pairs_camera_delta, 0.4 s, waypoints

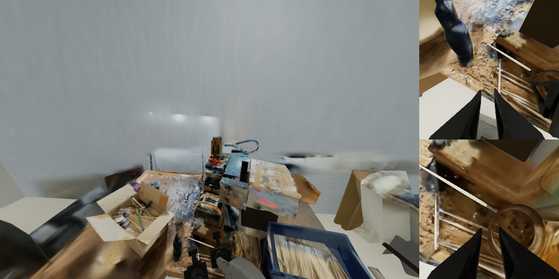R 47 669 675, -11 66 75, 97 -7 21, 32. L -79 644 595, -24 45 86, 94 -12 32, 24. Base. Camera 885, 0 -94 -33

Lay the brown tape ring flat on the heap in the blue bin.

R: position x=+0 y=+3 z=+3 rotation rx=+0.0 ry=+0.0 rz=+0.3 grip=-32 | L: position x=-1 y=+0 z=-1 rotation rx=+0.7 ry=+0.0 rz=+0.3 | base forward=+0 left=+0 turn_left=+0.0
